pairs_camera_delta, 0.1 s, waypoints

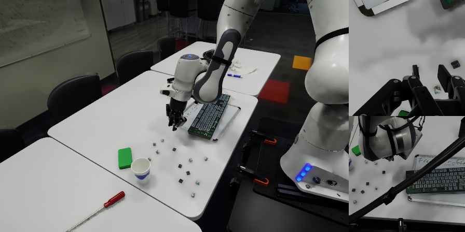R -7 48 933, -19 80 58, 54 57 -62, 34. Camera 689, -2 -80 -60

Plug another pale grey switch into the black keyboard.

position x=-33 y=+39 z=+24 rotation rx=-8.0 ry=-1.3 rz=+4.4 grip=-1
